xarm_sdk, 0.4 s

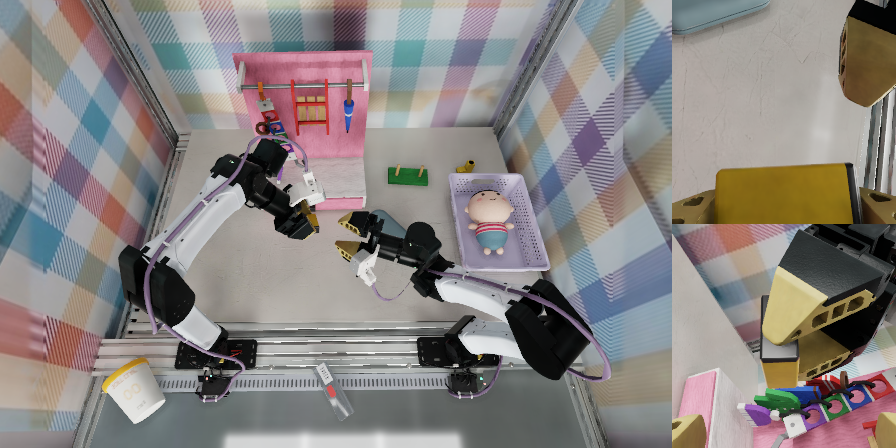R 225 -12 234, 33 94 0, 29 -10 95, 66. L 255 62 231, -7 -63 -78, -94 -21 25, 48. Camera -161 1 954, 50 0 -87, -1 -100 -1
right.set_servo_cartesian([225.2, -12.5, 233.6, 90.1, -18.1, 160.8])
right.set_gripper_position(607)
left.set_servo_cartesian([254.6, 62.4, 230.7, 162.0, -35.3, -66.9])
left.set_gripper_position(438)

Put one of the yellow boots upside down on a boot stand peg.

right.set_servo_cartesian([226.9, -11.5, 233.7, 90.2, -18.0, 160.1])
right.set_gripper_position(599)
left.set_servo_cartesian([241.3, 59.3, 239.8, 158.2, -35.7, -65.1])
left.set_gripper_position(26)
